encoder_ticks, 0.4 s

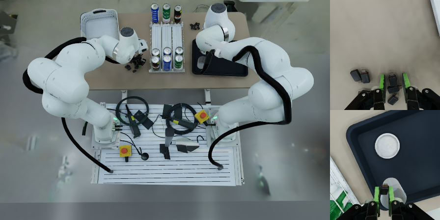R joints 19 -16 2 -140 0 123 45, 410 -246 117, 1 0 -100, -38 -92 0, 15. L joints -29 -9 -3 -149 -2 141 -9, 369 187 12, 0 0 -100, -38 -93 0, 34. Camera -242 6 1151, 24 0 -97, -1 -100 0
2260,1862,2075,456,2044,3453,2562,15,1724,1947,2014,351,2030,3652,1951,34

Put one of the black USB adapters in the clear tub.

2265,1811,2081,406,2050,3452,2570,0,1724,1956,2015,351,2031,3661,1950,34
